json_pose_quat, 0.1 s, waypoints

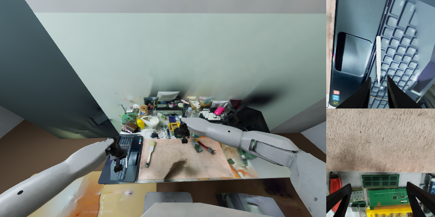R 546 -98 37, -1 0 -100, -7 100 0, 82. L 354 341 90, -1 -1 -100, -31 95 -1, 24. Base. Camera 157 59 801, 69 0 -72, 0 -100 0
{"right": {"position": [0.546, -0.098, 0.037], "rotation": [0.004, 0.035, -0.999, 0.000], "gripper": 0.082}, "left": {"position": [0.354, 0.341, 0.090], "rotation": [0.007, 0.158, -0.987, 0.005], "gripper": 0.024}, "base": [0.000, 0.000, 0.000]}

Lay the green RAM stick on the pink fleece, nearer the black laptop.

{"right": {"position": [0.550, -0.098, 0.041], "rotation": [0.000, 0.036, -0.999, 0.004], "gripper": 0.083}, "left": {"position": [0.354, 0.341, 0.093], "rotation": [0.010, 0.158, -0.987, 0.006]}}
